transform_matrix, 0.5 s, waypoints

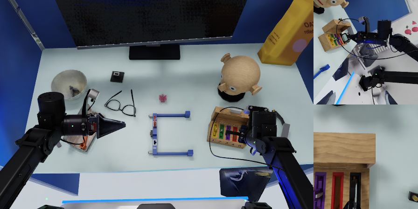R 280 -332 88, 48 -12 -87, -23 -97 0, 7. L 249 91 262, 8 -98 -17, -47 -19 86, 54. Camera -4 -5 864, 46 -1 -89, -2 -100 0
right matrix: 0.845 -0.233 0.482 0.280 -0.202 -0.973 -0.115 -0.332 0.495 0.000 -0.869 0.088; gripper: 0.007
left matrix: 0.879 -0.469 0.081 0.249 -0.008 -0.186 -0.983 0.091 0.476 0.863 -0.167 0.262; gripper: 0.054

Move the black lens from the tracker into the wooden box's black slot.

right matrix: 0.846 -0.231 0.481 0.281 -0.202 -0.973 -0.113 -0.332 0.494 -0.002 -0.869 0.075; gripper: 0.000
left matrix: 0.877 -0.473 0.080 0.249 -0.010 -0.184 -0.983 0.091 0.480 0.862 -0.167 0.262
